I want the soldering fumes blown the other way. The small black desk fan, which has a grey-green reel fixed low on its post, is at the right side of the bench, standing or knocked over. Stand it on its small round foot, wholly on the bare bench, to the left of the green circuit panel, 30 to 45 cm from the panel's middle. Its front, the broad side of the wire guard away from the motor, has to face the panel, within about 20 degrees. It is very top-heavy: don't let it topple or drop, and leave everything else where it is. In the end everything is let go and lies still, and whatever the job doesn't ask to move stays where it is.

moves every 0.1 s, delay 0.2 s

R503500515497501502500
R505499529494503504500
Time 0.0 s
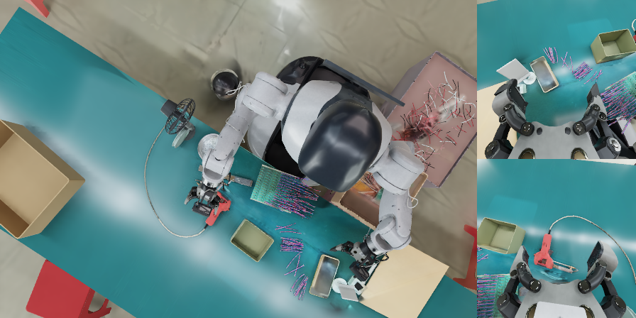C587 R466865217469559425407500538121e520859329 L604861164441558444431500573121e659847272

R504503524497502502500
R505504525498502502490
R505499531495503504490
R508502539494503504493
R506504525497502502500
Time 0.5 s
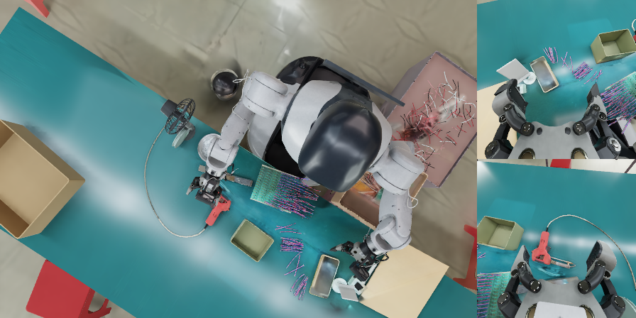C587 R467864227464550421409498541115e528855341 L604861164441558444431500573121e659847272

R505505526498502501493
R505500531495502503493
R507503539495503504495
R505505526498503502500
R505505526498503501494
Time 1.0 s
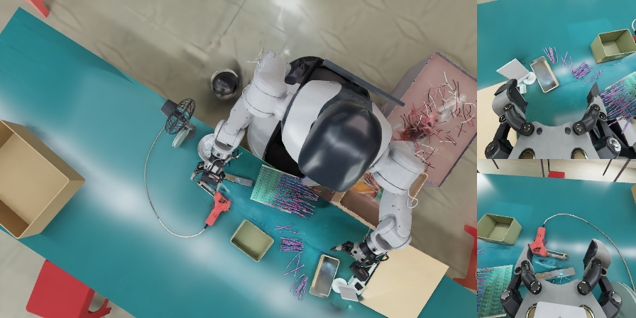C587 R470863242458539418411496545105e541845358 L604861164441558444431500573121e659847272

R505499531494503504494
R507503539494503504500
R505506526498502501500
R505506526498502501493
R506500531495503504493
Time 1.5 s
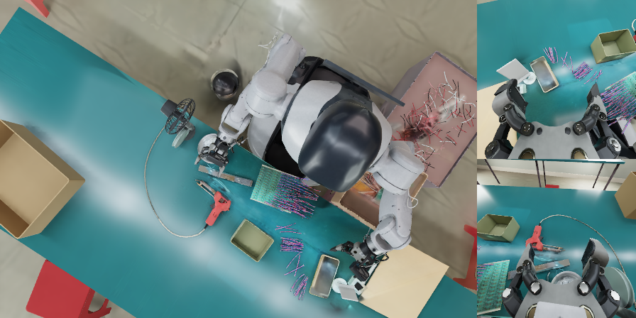C587 R472863256452529417413495549099e553830368 L604861164441558444431500573121e659847272

R506505540495504503500
R504505526498502501500
R503505526498503502494
R504500531494503504494
R506505539495504504500
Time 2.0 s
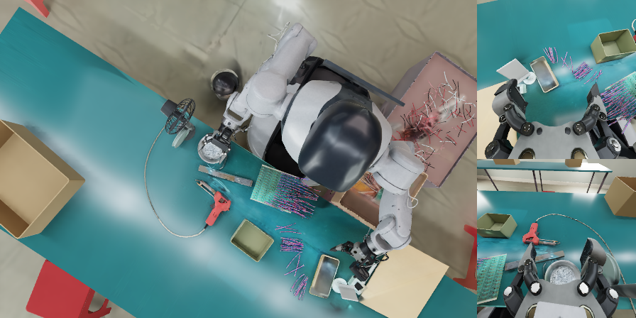C587 R474863269447519417415495553091e560819372 L604861164441558444431500573121e659847272

R503505525498502502500
R503504525497502502493
R502499531494503504493
R503504539494504504495
R501503525496503502500
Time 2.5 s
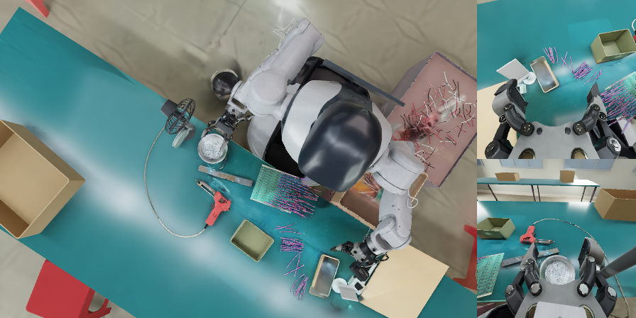C587 R476863283443507418418495557083e564812372 L604861164441558444431500573121e659847272

R499504525496503502493
R499499531493503505493
R498503539493504505495
R498503523496503503500
R490503520495503504494e498513496
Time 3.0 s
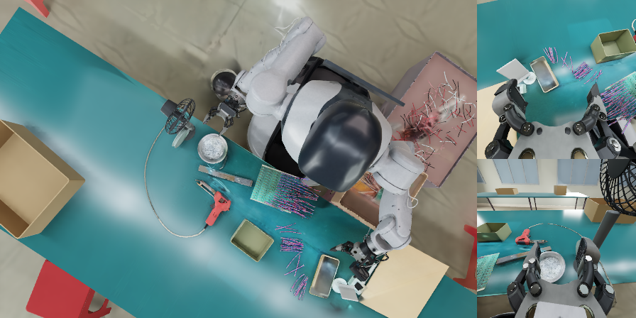C587 R476863299439494421421496562074e565810372 L604861164441558444431500573121e659847272

R485499523492504506494
R483502525492504505500
R489502516494502503500
R488501510496502503500
R487500507496502503500
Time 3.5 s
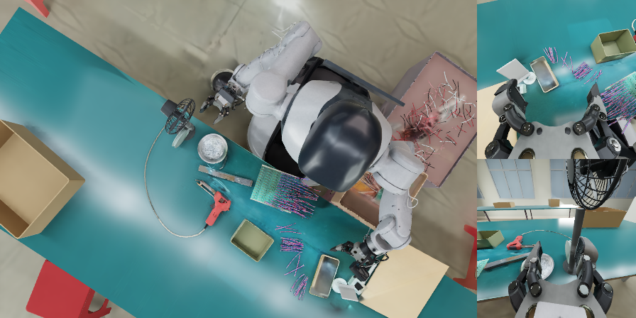C587 R471863310435480426425498566068e563816371 L604861164441558444431500573121e659847272

R487500505496502503500
R489500504497501502500
R491500504497501502500
R493500503498501502500
R493500503498501501500
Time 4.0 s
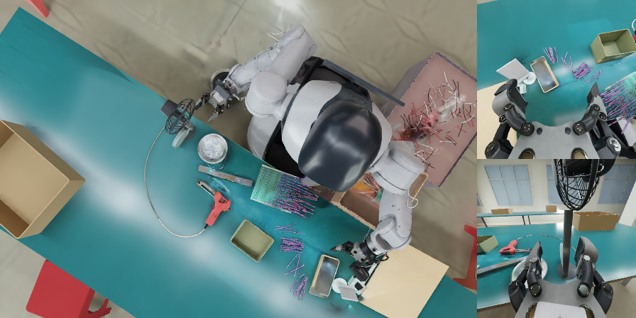C587 R466864313434473430427499569068e559821371 L604861164441558444431500573121e659847272

R493499503498501502500
R493499503498501502500
R495500502
R497500501
hold
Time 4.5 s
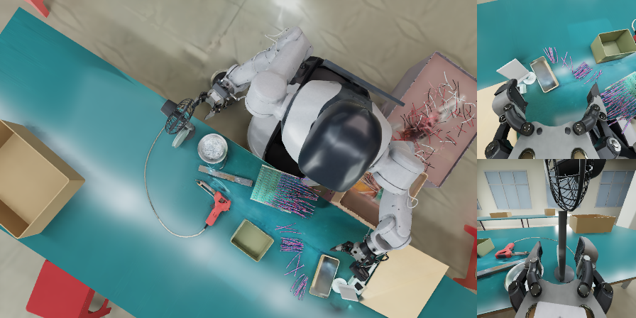C587 R463864315433470432429499570068e557824370 L604861164441558444431500573121e659847272

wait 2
R493497496
R487496492
R479493484
R475492481
R482492486
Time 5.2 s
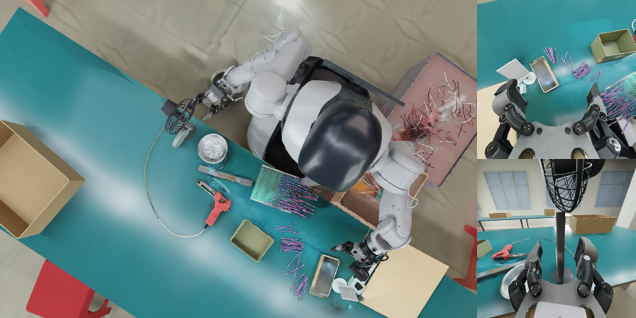C587 R459863313433470432429500570068e556826370 L604861164441558444431500573121e659847272

R486493488500500501494
R487495488501501500494
R488493488
R492495492
R493496494
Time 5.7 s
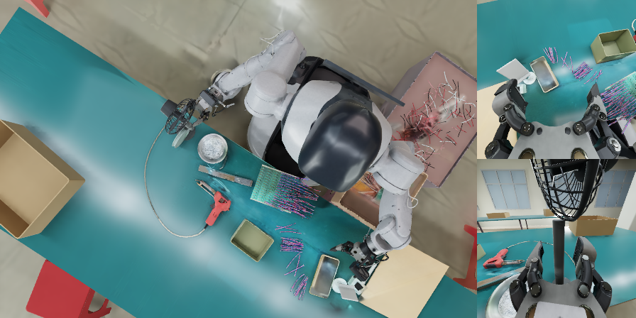C587 R451860306433470432429499571062e552830369 L604861164441558444431500573121e659847272

R493497494
R494496494
R495497495
R496498496
R496498496
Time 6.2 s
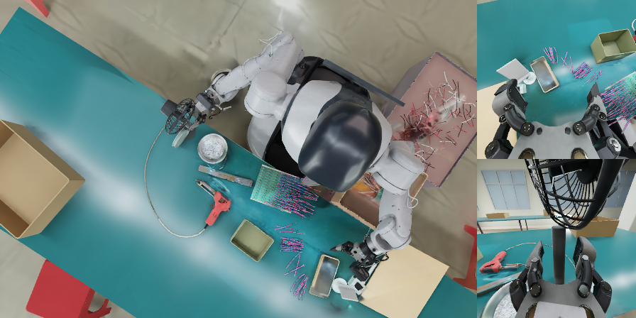C587 R448859303433470432429499571062e550831369 L604861164441558444431500573121e659847272

R495497496
R495497496
R497498498500500501460
R499499499500500500460
R500500500500500500460
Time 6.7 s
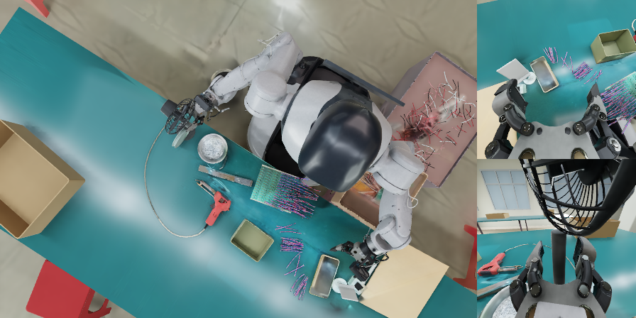C587 R446858301433470432429499570056e549832368 L604861164441558444431500573121e659847272

R500500500500500500469
R500500500500500500480
R500500500500500500480
R500500500500500500480
hold
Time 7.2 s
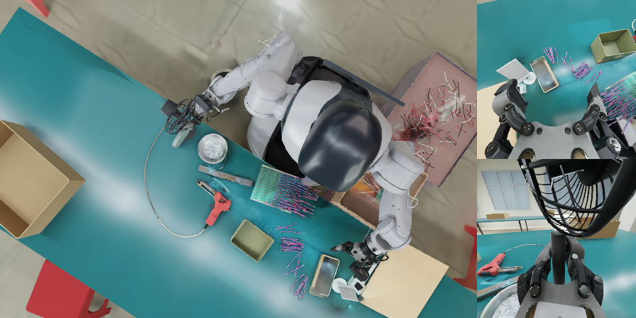C587 R446858301433469432429499570020e549832368 L604861164441558444431500573121e659847272

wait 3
R501490499 L493499503500503502500
R502480497 L486498507499506504500
R506469491499496501490 L484497508499507504493
R509463485499492502490 L485498508500506503493
R510464482499491502490 L486499507499506503495
R513468478499490502490 L485498507499507504495
R516472474499489502490 L484498507500507504495
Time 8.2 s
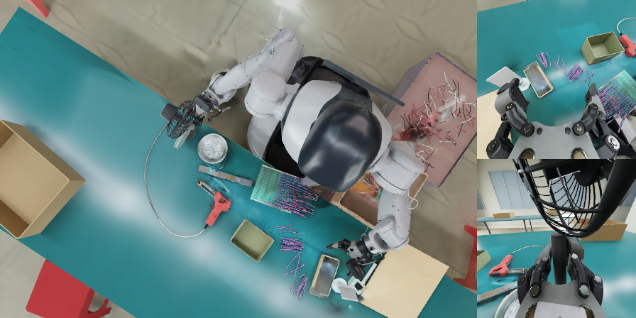C587 R448849297437471428425500566019e551827371 L598860167432553449439498579115e660847272

R517473472499489501490 L484497507499507504500
R511481482498493501490 L489498505499504503500
R512484480498493501490 L490499505500504503495
R516484474498491501490 L486498507499506504495e511496495
R521480468498488501490 L483497508499507504500e513495493
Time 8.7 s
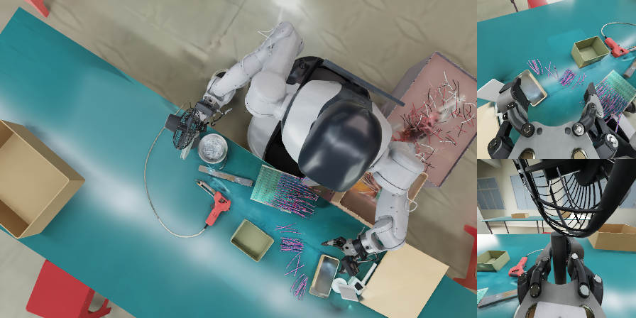C587 R455839286449471419415499553019e549824375 L591859171424548456447495585110e660847271

R513485480498492501490 L490501506500505502500
R514487479498493501490 L490500506500505503495
R517487473499491501490 L486498507499506504495
R522483467498489501490 L483497508499507504500e510496491
R514486479498493501490e494507497 L490498505500504502500e514494491
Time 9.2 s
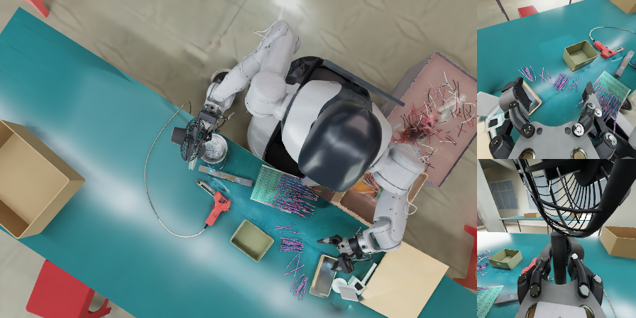C587 R462835275461472412409499541019e545824376 L585858174417543463456494590103e663846269

R514488479498492501490 L491500506500504502495
R517488474498491501490 L486499508499506503495
R523486467497489501490 L483499508499507504500e508497488
R515488478497493501490 L490499504500505503500e513494489
R515489479498492501490 L491501505500505502495
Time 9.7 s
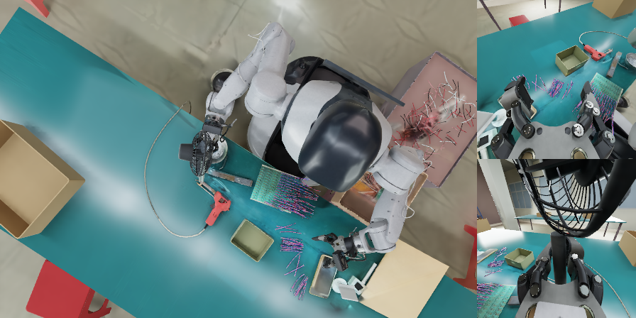C587 R471832262475472407404499526019e540827375 L578856177412537470466493594098e666845266

R518489473498490501490 L487499507499506503495
R524487467497488501490 L483497509499507504500
R515488479497493501490 L490498505500504502500e512494487
R516490480498493500490 L490498505499504502495e515491485
R519491474498490500490 L487500508499507503495
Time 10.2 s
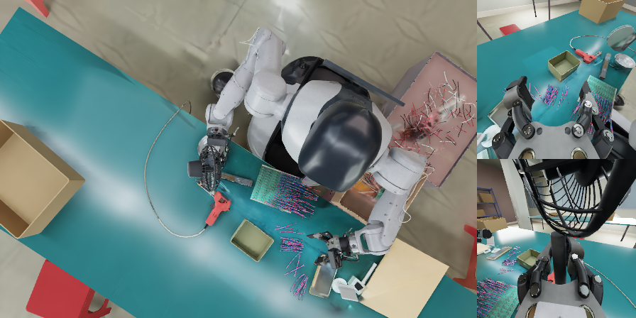C587 R479830250489471405401499512019e532832373 L572855180407531479475492596093e668845261

R524489469497488501490 L484500509500508504500
R515490480497493501490 L490499505500504502500
R515491480498492500490 L489498505499504503494e509493485
R519493474498490500490 L486497507499506504494e511492481
R524491469497488500490e479519478 L485500509499508503500
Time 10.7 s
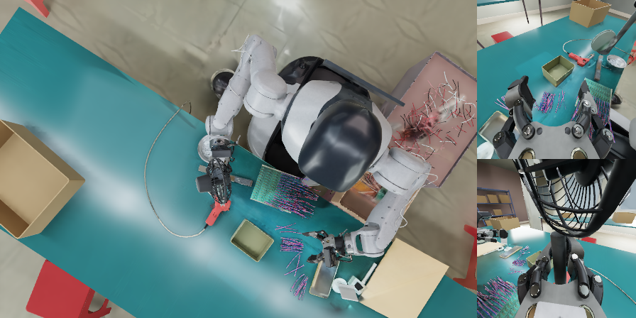C587 R487830239502471404400499498019e524838368 L566854183404526487484492598088e671844255

R515491481497492500490 L490499506499505502500
R515491481497492500490 L489499504499504502495
R519493475498490500490 L486498507499506503495e505494480
R525493470498487500490 L484497508499507504500e506492476
R515491482497492500490 L491501506499505502500
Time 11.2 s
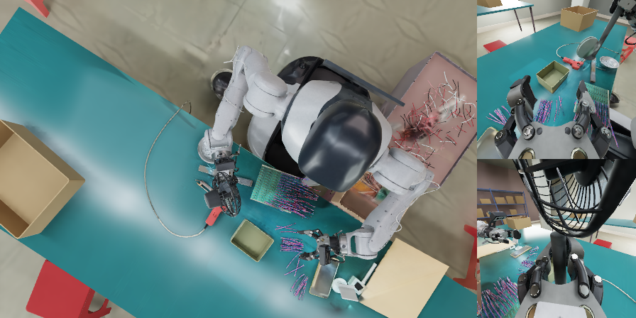C587 R496830227517471406402500482019e516844360 L559853186402520496494493600081e672842249

R515492482498492501490 L490500506500505502495
R520494476498489500490 L486498507500506503495e499497481
R525494471498486500490 L483496508499507505500e498495477
R524493472497486500490 L483499509498508504495
R525493472497486500490 L482499509499508504495
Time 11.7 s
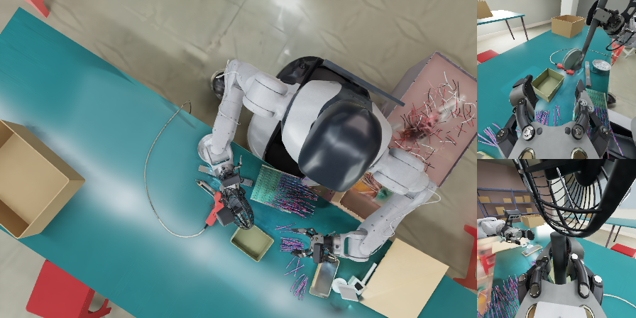C587 R507830215535472411407500464019e507850348 L553852190401514506505494600076e672841240

R522493475498488499490 L483497507499507504500e493498480
R520493478498488499490e478501468 L485497506499506504495e497494478
R517493482497489499490e476497471 L489500506499505502500
R515494485497490500490 L490500505499504502500
R512494488498492500490 L492498504499504502500e499494484
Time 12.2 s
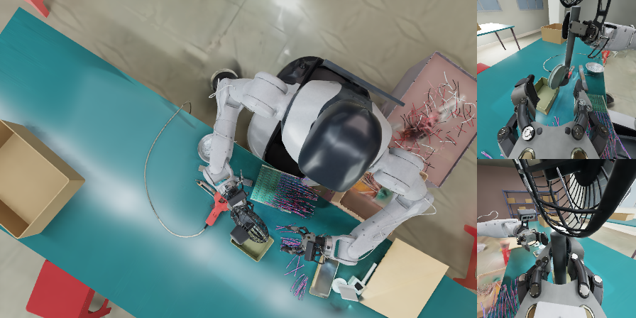C587 R518832203553471420417500444019e499853332 L545850193402507518517497598069e669840231

R508492492498495499490 L494499503e503489482
R507492493498495499490e483493488 L496501503500502500500
R507493494498495498490e480491489 L495500503500503501500
R505494495498496500490 L495499502500503502500e498494487
R504493496498497499490 L495499502e501491485
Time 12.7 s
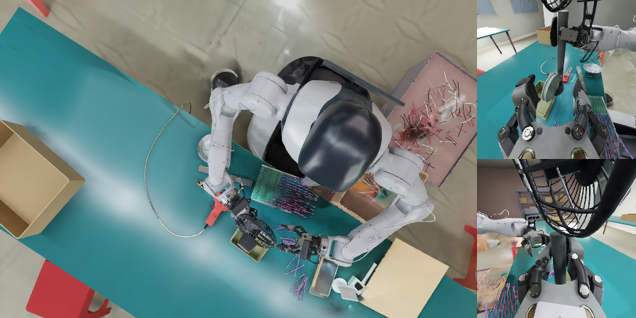C587 R524832198562471427424500435019e493852324 L541850195403505523523499597068e668838225

R504492497498496499490 L496501503499502500500
R505491496498496499490e486492490 L496500503
R505491496497497499490e484490490 L496500501500502501500
R503493497498498499490 L497500502e500492488
R501494498 L498500500e502491489
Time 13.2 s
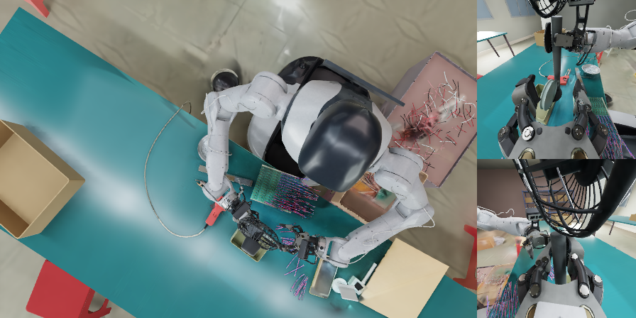C587 R526833196567471431428500430019e488849320 L539850196403503526526500597068e667836221

R500492499
R500491500
R500492500
R500492500
R500492500
R500492501
R500495500
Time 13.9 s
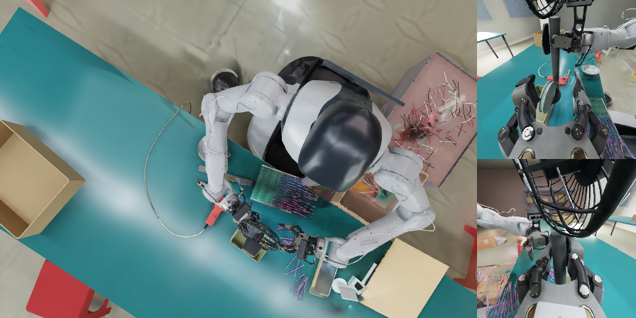C587 R526833196567471432429500430019e486848318 L539850196404502527527500596068e667834218

R500497500
hold
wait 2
R499500500 L491501503499500498493
R499500500500500498490 L481502506499500496493
R499500500501500497490 L471500511499500496491
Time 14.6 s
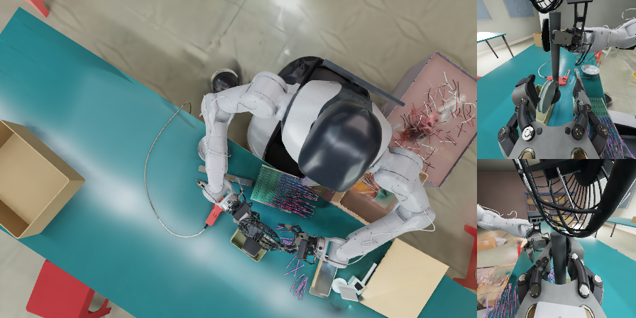C587 R527831196567470432429500430019e485848318 L538850196404503527527500596067e667835218

R499501500502499497490e490493500 L467500512498500496495
Re488491500 L473499511
R500502500 L477499508499500499500
L480502506e485503495
L482501506e487503495
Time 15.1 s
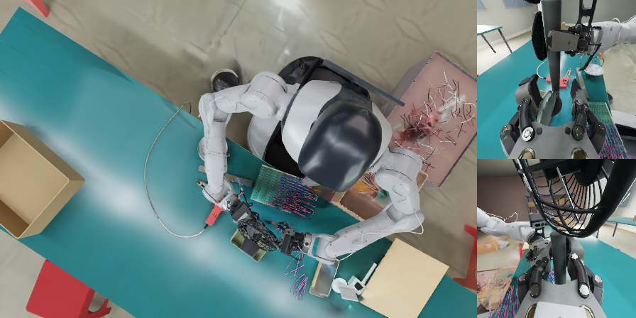C587 R526831196566468432429503429019e483846318 L526851200404510526526500597058e659838216

Re492494500 L488501504
Re490492500 L490501503
L490501502
L490501503
L492501502
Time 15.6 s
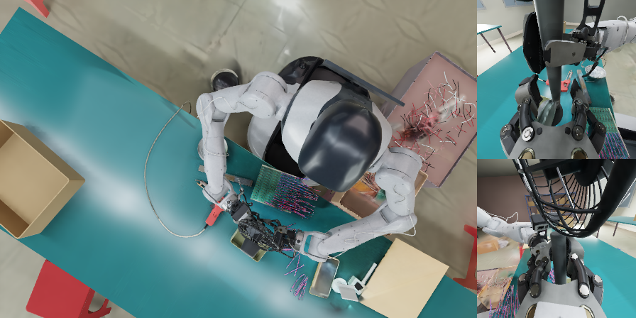C587 R526831196567468433430503429019e481845318 L519852202404511526526500597058e653840215

L494501501
L495501501
Re492493500 L494501502
Re491493499 L493501502
L495500501
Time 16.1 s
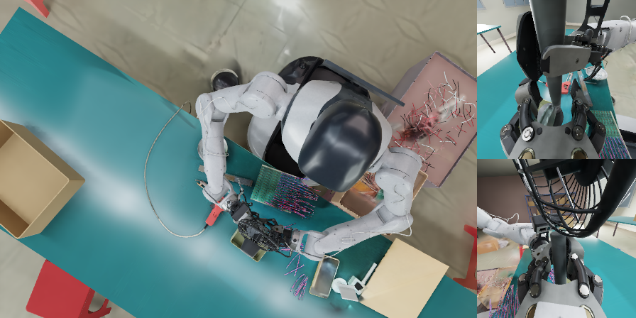C587 R526831196567468432430503429019e481844318 L516852203404511526526500597058e650841215

L498500500500500500460
L499501500500500500460
L499500500500500500460
L499500501500500500473
L499499501500500500476
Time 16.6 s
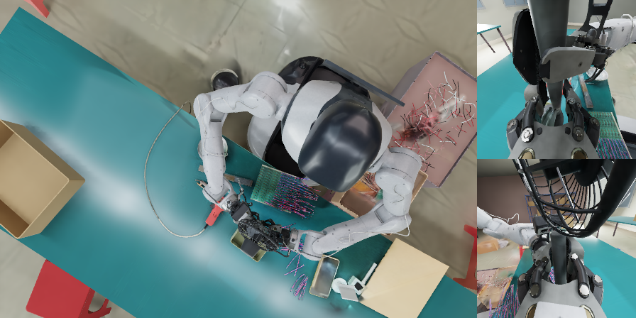C587 R526831196567468433430503429019e479843317 L514853203404511526526500597026e649841215

L500499501500500500476
L500500501500500500476
hold
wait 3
R499500500500501499537
R499500500500501499537
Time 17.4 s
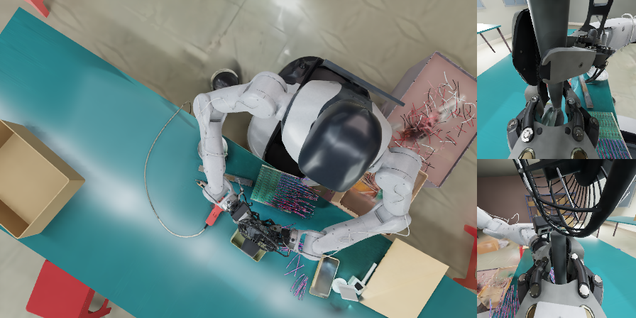C587 R526831196567468433430503429019e479842317 L514853203404511526526500597024e649841215

R501503500501500500531
R500503500501500501512 L500498499
R501505500 L499496498
R501504500 L499496498
R501503500 L499496498
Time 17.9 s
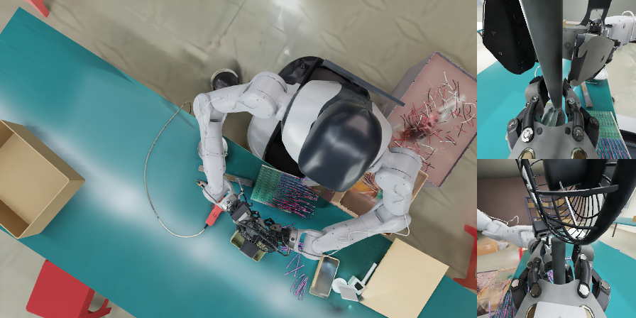C587 R526830196566467432429503430055e479842317 L514854204404512526526500597024e649841215

R500502500 L500497499
L500498499
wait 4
R494504507 L508499495500496500490
R487507515 L517499490500492500490
R480509521 L527501485500489500490
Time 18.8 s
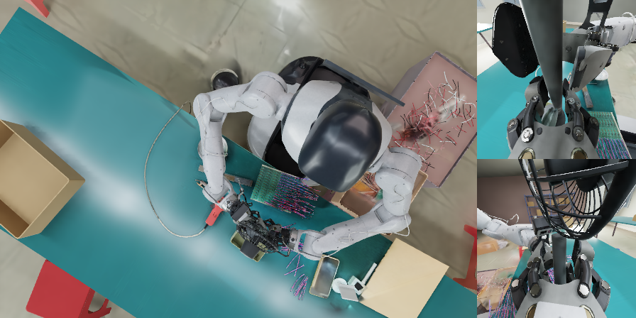C587 R526831196566468432429503429056e478842318 L514853203404511525525500597024e650841215

R477508524 L531502484500487499490
R479507522 L529502485500488499490
R479503522 L529502487500488499490
R478499523e485479518 L531502484500487499490
R478498522e485477517 L530502485500488499490e526493520
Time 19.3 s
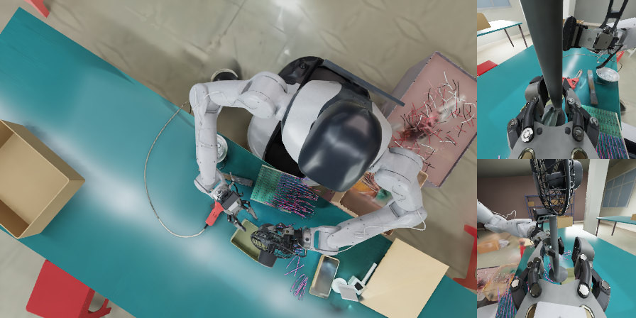C587 R516834206566468432429504429056e475837327 L527852195401511504504500600024e664838221

R479497522 L530502485500487499490e524493521
R479494523 L532502484500486499490
R480494521 L531503486500488499490
R485496515 L531504486500488499490
R490497511 L533504485500487499490
